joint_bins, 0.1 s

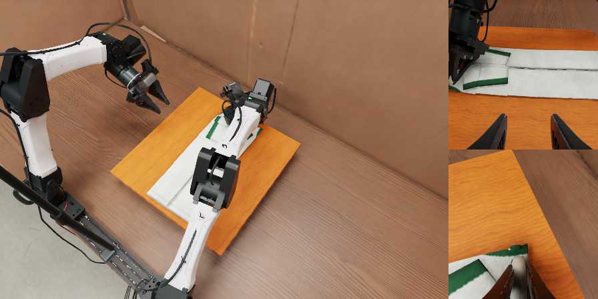R joints 15 152 140 -52 -37 -47, 556 2 101, 22 68 -70, 95 -32 -2, 12. L joints 4 110 90 -67 62 86, 381 128 212, 7 -88 -47, -100 -9 2, 36. Camera 21 -387 917, 42 33 -85, 61 -79 0

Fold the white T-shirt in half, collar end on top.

128 128 129 127 129 128 0 128 128 128 128 128 128 93
